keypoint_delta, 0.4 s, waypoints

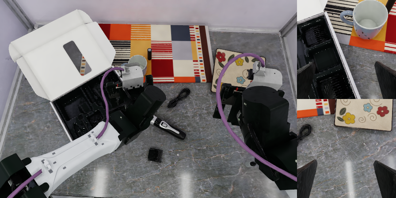R 246 534 185, 16 59 79, 98 -5 -17, 86. L -67 634 277, -23 40 89, 97 5 23, 86. Camera 757, 0 94 35, 100 0 0

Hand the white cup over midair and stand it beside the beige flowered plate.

L584554590411444518440452450
